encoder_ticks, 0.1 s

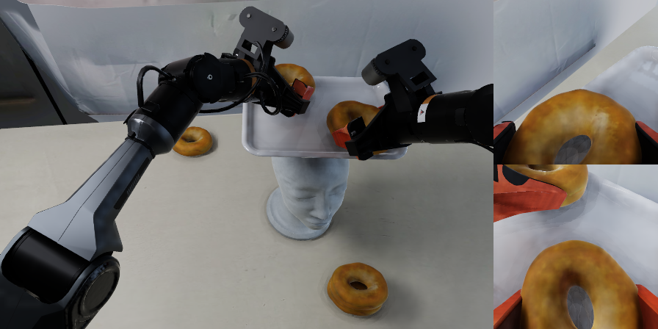R joints 20 78 -77 15 52 -21, 356 -169 319, 61 33 -72, 49 -87 1, 78. L joints -28 118 -120 -32 40 33, 465 -70 320, 58 -64 -50, -75 -66 -1, 84. Camera -17 33 727, 61 -5 -79, -8 -100 0
2272,2939,1174,2219,2636,1811,78,1726,3390,686,1681,2504,2427,84

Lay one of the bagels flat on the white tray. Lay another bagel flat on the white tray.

2266,2938,1179,2229,2634,1804,72,1731,3387,698,1674,2498,2433,77
